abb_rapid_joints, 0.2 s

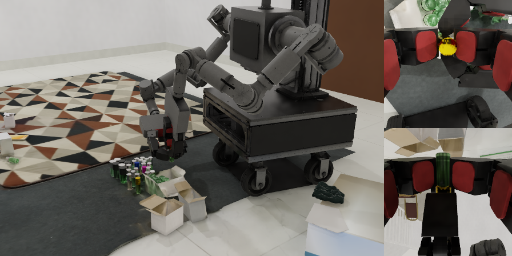R joints 135 -92 58 28 98 -67 -104, 434 41 186, 0 94 -34, -100 0 1, 2. L joints -133 -98 147 -81 -42 92 -65, 442 31 210, 1 -34 -94, -4 -94 34, 3. Camera 941 1679 947, -32 -88 -34, -94 34 0
T_ROB_R: MoveAbsJ [134.5,-91.7,58.2,28.4,97.9,-67.5,-103.8], vmax, fine, tool0;
T_ROB_R: g_MoveTo 2.2;
T_ROB_L: MoveAbsJ [-133.1,-97.9,147.0,-80.6,-41.6,91.7,-65.2], vmax, fine, tool0;
T_ROB_L: g_MoveTo 2.6;

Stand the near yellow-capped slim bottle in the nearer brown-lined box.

T_ROB_R: MoveAbsJ [134.5,-91.2,58.1,28.9,98.0,-67.9,-103.6], vmax, fine, tool0;
T_ROB_R: g_MoveTo 39.6;
T_ROB_L: MoveAbsJ [-133.1,-97.8,146.9,-80.4,-41.8,91.5,-64.8], vmax, fine, tool0;
T_ROB_L: g_MoveTo 0.0;
